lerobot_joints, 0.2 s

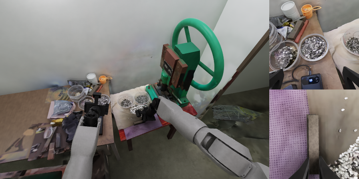R joints -37 -13 58 44 20 0 61, 592 -1 24, -11 42 -90, 97 25 0, 15. L joints -5 10 -1 -98 -1 40 -1, 609 291 207, 80 10 -59, -1 -98 -18, 90. Torso joints -170. Base. Camera 158 60 914, 63 0 -78, 1 -100 0
{"right_j1.pos": -37.2, "right_j2.pos": -12.5, "right_j3.pos": 57.9, "right_j4.pos": 44.2, "right_j5.pos": 19.5, "right_j6.pos": -0.3, "right_j7.pos": 60.9, "right_grip.pos": 16, "left_j1.pos": -4.6, "left_j2.pos": 9.5, "left_j3.pos": -0.7, "left_j4.pos": -98.2, "left_j5.pos": -0.8, "left_j6.pos": 40.1, "left_j7.pos": -0.9, "left_grip.pos": 100, "t1.pos": -170.0, "forward.pos": 0.0, "left.pos": 0.0, "turn_left.pos": 0.0}

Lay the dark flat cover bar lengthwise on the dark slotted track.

{"right_j1.pos": -37.4, "right_j2.pos": -12.0, "right_j3.pos": 57.9, "right_j4.pos": 43.3, "right_j5.pos": 19.6, "right_j6.pos": -0.1, "right_j7.pos": 60.7, "right_grip.pos": 0, "left_j1.pos": -4.6, "left_j2.pos": 9.5, "left_j3.pos": -0.7, "left_j4.pos": -98.2, "left_j5.pos": -0.8, "left_j6.pos": 40.1, "left_j7.pos": -0.9, "left_grip.pos": 99, "t1.pos": -170.0, "forward.pos": 0.0, "left.pos": 0.0, "turn_left.pos": 0.0}
